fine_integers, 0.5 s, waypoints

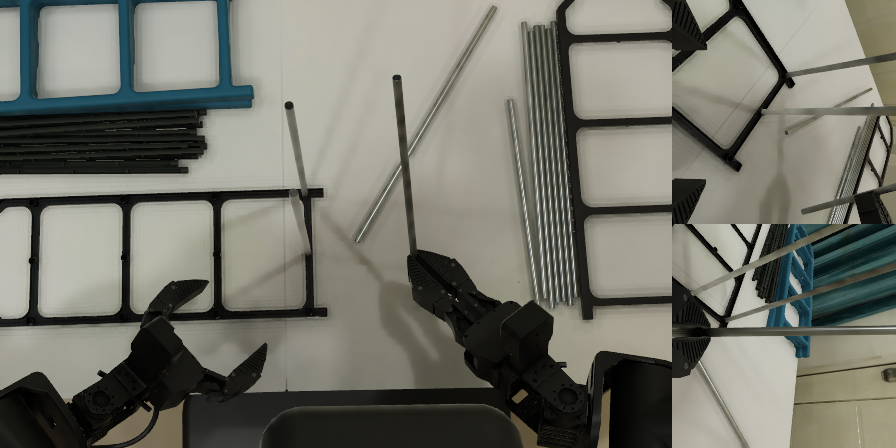R 275 -86 142, 68 57 -46, 55 -82 -19, 8. L 228 146 67, 52 -56 -64, -74 -67 -1, 108. Camera 158 21 1156, 17 0 -99, -2 -100 0
27458,-8650,14240,-22877,-5538,-12876,837,22794,14588,6684,23566,-10483,11006,10780

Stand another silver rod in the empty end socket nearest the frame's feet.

23953,159,15673,-16244,-9373,-14717,0,22796,14599,6676,23566,-10488,11013,10768
